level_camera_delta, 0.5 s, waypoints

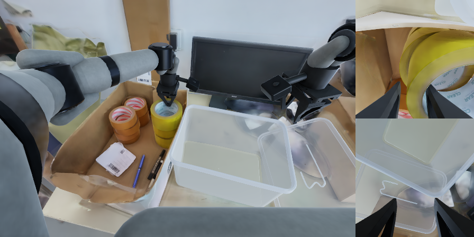R 288 306 322, 1 100 0, -26 0 97, 45. L -32 446 528, 1 100 0, -17 0 -99, 30. Base. Camera 620, 0 72 70, 100 0 0

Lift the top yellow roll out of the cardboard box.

R500500500500500500499 L500505498500500500470 B500500500
